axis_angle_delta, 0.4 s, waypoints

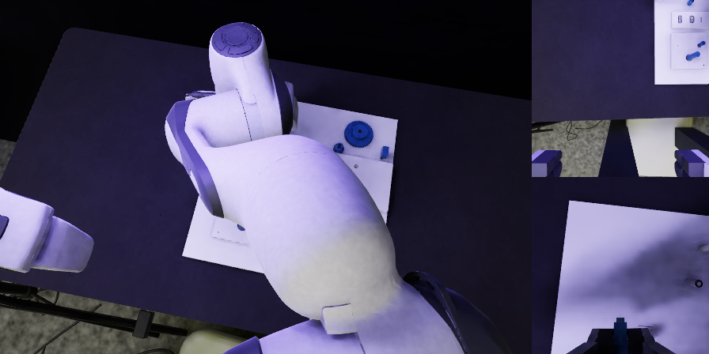R 653 70 69, 2 0 -100, 14 -99 0, 8. L 326 253 314, -1 -1 -100, 1 -100 1, 78. Camera 305 -50 807, 33 7 -94, 22 -98 0

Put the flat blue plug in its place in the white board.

right position: -5.6 -0.6 0.6; rotation: 0.01 0.17 -0.99 5.8; gripper: 0.0
left gripper: 7.8
